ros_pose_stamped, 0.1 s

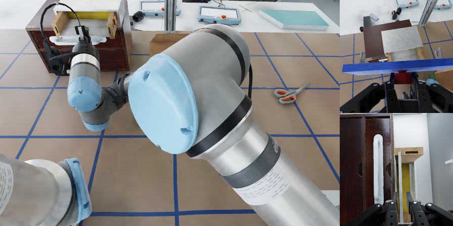R 578 291 221, 98 22 1, -1 0 100, 20. L 497 352 487, 49 -9 -87, -18 -98 0, 36. Camera -78 32 577, 65 -3 -76, -2 -100 2
right_pose: {position: {x: 0.5780, y: 0.2911, z: 0.2211}, orientation: {x: 0.441, y: 0.549, z: 0.554, w: 0.444}}
right_gripper: {position: 0.0200}
left_pose: {position: {x: 0.4968, y: 0.3521, z: 0.4870}, orientation: {x: 0.962, y: -0.085, z: 0.257, w: 0.024}}
left_gripper: {position: 0.0360}

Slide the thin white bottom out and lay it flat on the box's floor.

right_pose: {position: {x: 0.5801, y: 0.2919, z: 0.2204}, orientation: {x: 0.443, y: 0.551, z: 0.552, w: 0.442}}
right_gripper: {position: 0.0000}
left_pose: {position: {x: 0.4969, y: 0.3521, z: 0.4871}, orientation: {x: 0.962, y: -0.085, z: 0.257, w: 0.024}}
left_gripper: {position: 0.0002}
